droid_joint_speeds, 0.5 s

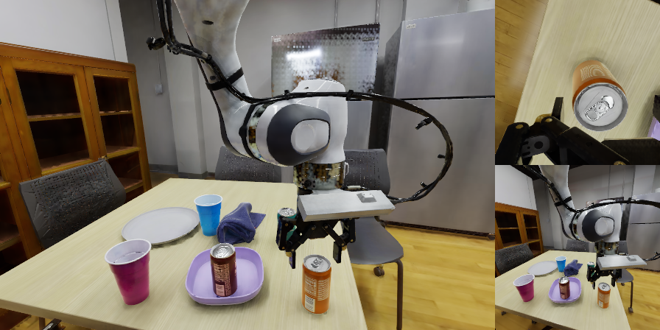R joints -25 25 -13 -130 10 154 -66, 415 -332 108, -1 0 -100, -34 94 0, 88. Camera -16 -301 427, 94 22 -26, 21 -98 -4

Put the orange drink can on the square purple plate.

[-0.01, 0.02, 0.01, 0.00, 0.01, 0.02, -0.01, 0.05]
